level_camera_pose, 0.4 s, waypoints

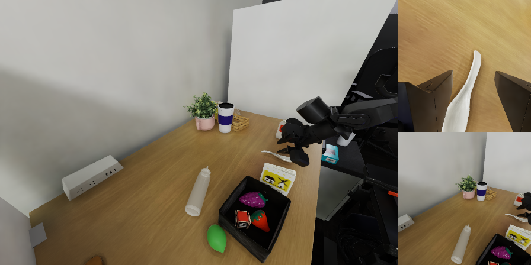R 320 368 450, -41 78 48, 28 -40 88, 40. Camera 652, -2 53 85, 100 4 0
R580592363459578548528460588040

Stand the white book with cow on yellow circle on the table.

R568575328467591524552496585040
